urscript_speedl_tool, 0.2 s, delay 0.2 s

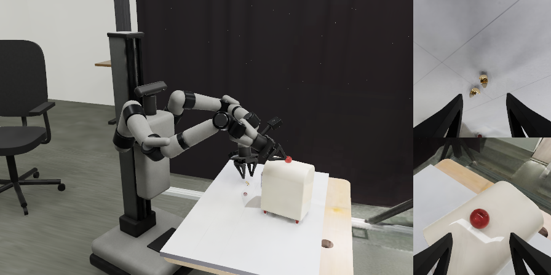R 266 513 1229, 80 55 26, 31 0 -95, 60. L 184 724 1488, 13 97 -22, 85 1 53, 44. Base. Camera 764, 0 34 94, 100 0 0

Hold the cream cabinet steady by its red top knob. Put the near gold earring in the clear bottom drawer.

speedl(in_tool([-0.001, 0.004, 0.007, 0.00, 0.00, 0.00]), a=5) # right
rq_move(87) # right
speedl(in_tool([0.010, 0.005, 0.019, -0.01, 0.01, 0.00]), a=5) # left
rq_move(132) # left
set_base([0.000, 0.000, 0.00])
